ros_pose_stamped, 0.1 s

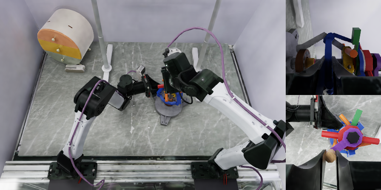R 286 -88 255, 67 22 -71, 30 -95 -1, 17. L 358 -92 115, 27 -96 5, 2 6 100, 12. Camera -175 42 954, 51 -4 -86, -1 -100 4
right_pose: {position: {x: 0.2863, y: -0.0877, z: 0.2547}, orientation: {x: -0.915, y: -0.138, z: -0.375, w: 0.061}}
right_gripper: {position: 0.0175}
left_pose: {position: {x: 0.3578, y: -0.0921, z: 0.1153}, orientation: {x: 0.682, y: 0.105, z: 0.085, w: 0.719}}
left_gripper: {position: 0.0119}

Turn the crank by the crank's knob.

right_pose: {position: {x: 0.3123, y: -0.0761, z: 0.2543}, orientation: {x: -0.913, y: -0.122, z: -0.385, w: 0.054}}
right_gripper: {position: 0.0000}
left_pose: {position: {x: 0.3547, y: -0.0930, z: 0.1080}, orientation: {x: 0.694, y: 0.113, z: 0.084, w: 0.706}}
left_gripper: {position: 0.0000}
